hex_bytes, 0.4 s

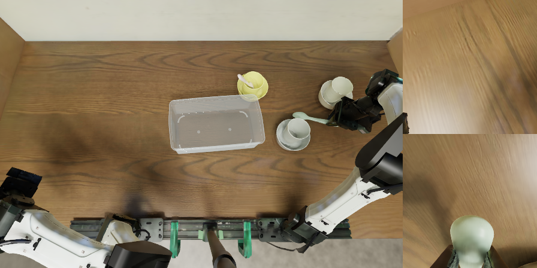R 469 732 299, -15 98 8, -34 2 -94, 19. L -491 587 36, -66 71 23, 34 1 94, 92. Camera 788, 0 95 32, 100 0 0

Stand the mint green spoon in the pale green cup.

8416DC5CC987B076E1FFF800800800800800800005
